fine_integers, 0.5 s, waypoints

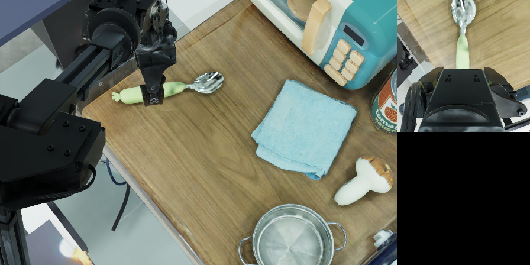R 274 215 53, -1 -1 -100, -41 -91 2, 51. Camera 113 -118 771, 22 30 -93, 81 -59 0
27421,21495,5312,30551,-6574,-102,5060

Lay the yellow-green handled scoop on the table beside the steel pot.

27904,21598,1930,30660,-6567,51,5060
